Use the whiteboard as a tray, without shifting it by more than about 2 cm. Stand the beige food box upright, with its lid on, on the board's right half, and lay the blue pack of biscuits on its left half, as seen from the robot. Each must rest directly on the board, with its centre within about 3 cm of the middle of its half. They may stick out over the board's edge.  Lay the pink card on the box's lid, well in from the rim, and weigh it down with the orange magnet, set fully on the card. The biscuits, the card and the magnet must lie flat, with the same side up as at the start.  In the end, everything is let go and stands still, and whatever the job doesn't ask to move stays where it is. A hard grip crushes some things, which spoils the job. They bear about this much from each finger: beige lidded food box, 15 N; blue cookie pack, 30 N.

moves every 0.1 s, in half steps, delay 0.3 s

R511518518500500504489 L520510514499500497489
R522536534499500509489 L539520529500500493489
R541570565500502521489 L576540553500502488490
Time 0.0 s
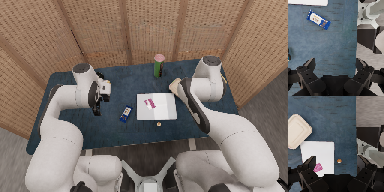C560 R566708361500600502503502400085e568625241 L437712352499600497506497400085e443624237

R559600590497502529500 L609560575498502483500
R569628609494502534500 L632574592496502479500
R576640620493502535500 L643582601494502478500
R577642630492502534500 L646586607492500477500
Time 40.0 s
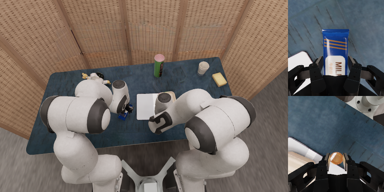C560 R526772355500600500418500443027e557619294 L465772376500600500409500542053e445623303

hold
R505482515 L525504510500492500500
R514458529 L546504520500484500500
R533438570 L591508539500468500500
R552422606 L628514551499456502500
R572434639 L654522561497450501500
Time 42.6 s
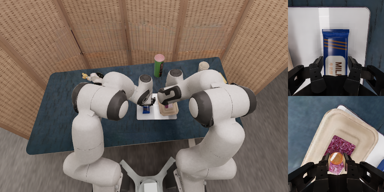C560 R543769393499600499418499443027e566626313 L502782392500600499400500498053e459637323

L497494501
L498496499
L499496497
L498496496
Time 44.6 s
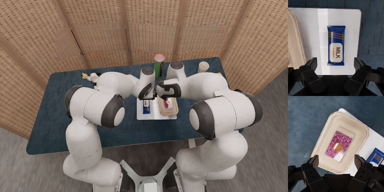C560 R544751395501600501417501444079e564621301 L503762395498600503400498496082e457630313

R494486487495498504500 L499504478491504495500
R494492487494498506500 L500510479491504495500
R494494487494498503500 L502508480492504493500
R494494487494498503500 L503506483492504493500
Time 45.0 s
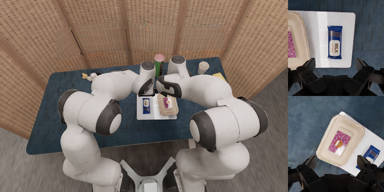C560 R544741394502600502417503444084e562619293 L502753395497600504400497496085e455626306

R494492490 L501504487494504494500
R496490495 L500500493495502497500
R498490499 L500498496
R500492500
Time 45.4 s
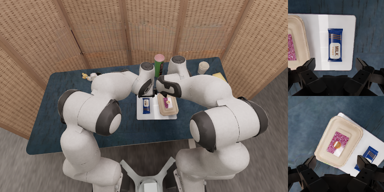C560 R544742393501600500417501444084e562619293 L502754393499600501400499497085e455626306

R503494499 L503496499
L502496501
L501496503
L501496503
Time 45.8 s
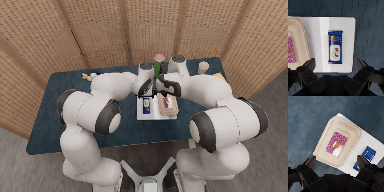C560 R543741393500600500418500443084e562618292 L502754392500600499400500497085e454626306

L501498503
hold
hold
hold
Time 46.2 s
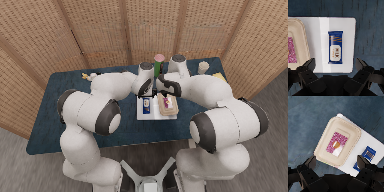C560 R544740393500600500418500443084e562618292 L502754392500600499400500497085e454626306

hold
hold
hold
hold
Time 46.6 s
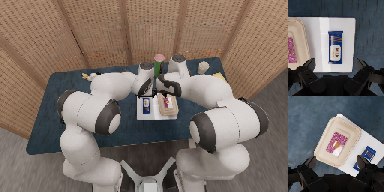C560 R544740393500600500418500443084e562618292 L502754392500600499400500497085e454626306

hold
hold
hold
hold
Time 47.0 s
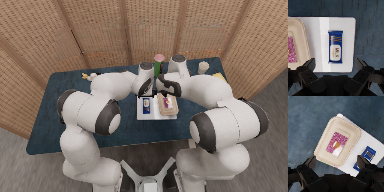C560 R544740393500600500418500443084e562618292 L502754392500600499400500497085e454626306

hold
hold
hold
hold
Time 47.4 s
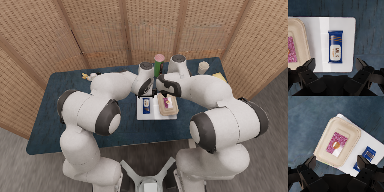C560 R544740393500600499418500443084e562618292 L502753392500600499400500497085e454626306

done
